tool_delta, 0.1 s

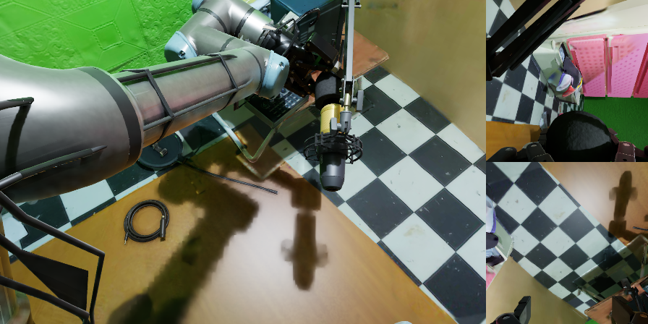R 421 279 180, 7 89 46, -99 0 16, 88. L 173 451 418, 82 30 -49, 25 -95 -15, 64. Camera 842, -2 87 49, 100 3 0

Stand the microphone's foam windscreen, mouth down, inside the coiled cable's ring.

L496512465500500500460
